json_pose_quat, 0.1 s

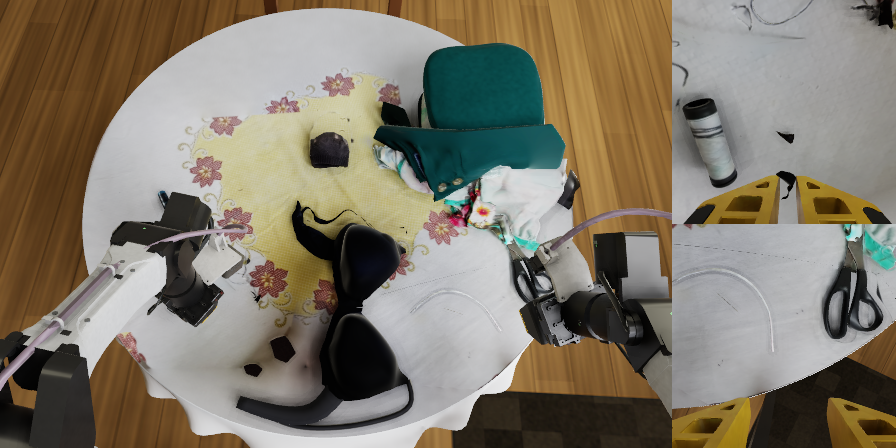R 286 -263 153, 36 18 -91, 43 -90 0, 38. L 294 262 56, 2 -1 -100, -57 -82 -1, 7. Camera 32 34 904, 45 1 -90, 5 -100 1
{"right": {"position": [0.286, -0.263, 0.153], "rotation": [0.047, -0.954, -0.218, -0.201], "gripper": 0.038}, "left": {"position": [0.294, 0.262, 0.056], "rotation": [0.001, 0.954, -0.298, 0.012], "gripper": 0.007}}

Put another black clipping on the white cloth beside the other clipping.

{"right": {"position": [0.286, -0.264, 0.153], "rotation": [0.046, -0.954, -0.217, -0.201], "gripper": 0.039}, "left": {"position": [0.274, 0.276, 0.029], "rotation": [0.001, 0.966, -0.259, -0.008], "gripper": 0.001}}
